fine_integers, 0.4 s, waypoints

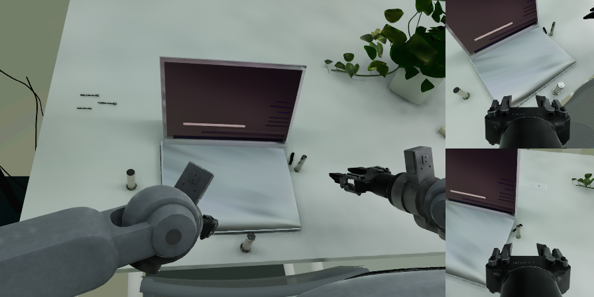R 455 -245 138, 68 19 -71, 26 -97 -1, 51. L 350 101 145, 46 -29 -84, -57 -82 -3, 52. Camera -3 197 847, 58 -18 -79, -10 -98 15
45454,-24490,13792,-27848,-3621,-11558,5125,34987,10057,14550,27492,-8755,8303,5173

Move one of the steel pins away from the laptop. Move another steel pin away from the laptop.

51622,-20896,8805,-28528,-3637,-10406,5044,31973,-691,9680,26903,-11437,5741,5106
